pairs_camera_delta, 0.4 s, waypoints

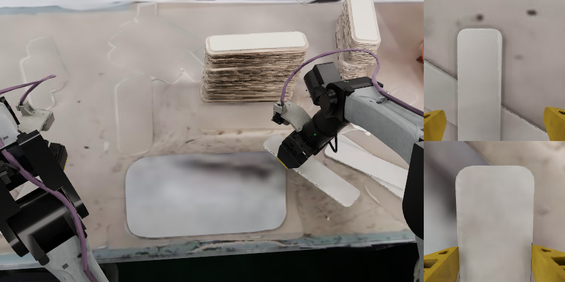R 186 27 877, -31 45 84, 68 -51 53, 57. L -380 43 847, 1 31 95, 99 13 -5, 77. Camera 769, 0 -63 -78

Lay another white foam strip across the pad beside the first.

R: position x=-63 y=-1 z=+2 rotation rx=+0.9 ry=+10.0 rz=+13.8 grip=-5 | L: position x=-23 y=+9 z=+35 rotation rx=+0.7 ry=+1.2 rz=+1.5 grip=-1
